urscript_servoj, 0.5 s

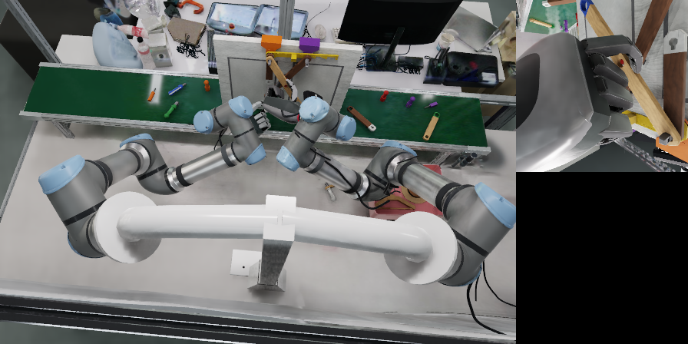R joints 45 -18 105 102 -102 -222, 656 -13 492, 95 -16 -27, 1 88 -48, 23, tips -36 112 198, -34 150 201, -24 122 123, -46 121 109, -64 115 91. L joints -45 -150 -99 82 108 294, 647 43 362, 91 -39 10, 0 -23 -97, 14, tips 40 114 192, 37 144 194, 26 121 119, 47 120 105, 66 113 87. Camera -203 24 1623, 40 3 -92, 8 -100 0
servoj([0.7881, -0.3082, 1.8330, 1.7777, -1.7841, -3.8747]) # right
rq_move(195) # right
set_thumb([-0.036, 0.112, 0.198]) # right
set_index([-0.034, 0.150, 0.201]) # right
set_middle([-0.024, 0.122, 0.123]) # right
set_ring([-0.046, 0.121, 0.109]) # right
set_little([-0.064, 0.115, 0.091]) # right
servoj([-0.7867, -2.6154, -1.7215, 1.4231, 1.8791, 5.1372]) # left
rq_move(218) # left
set_thumb([0.040, 0.114, 0.192]) # left
set_index([0.037, 0.144, 0.194]) # left
set_middle([0.026, 0.121, 0.119]) # left
set_ring([0.047, 0.120, 0.105]) # left
set_little([0.066, 0.113, 0.087]) # left

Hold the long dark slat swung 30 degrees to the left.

servoj([0.7871, -0.3041, 1.8250, 1.7763, -1.7853, -3.8800]) # right
rq_move(164) # right
set_thumb([-0.036, 0.109, 0.199]) # right
set_index([-0.034, 0.151, 0.201]) # right
servoj([-0.7810, -2.6163, -1.7228, 1.4252, 1.8758, 5.1364]) # left
rq_move(255) # left
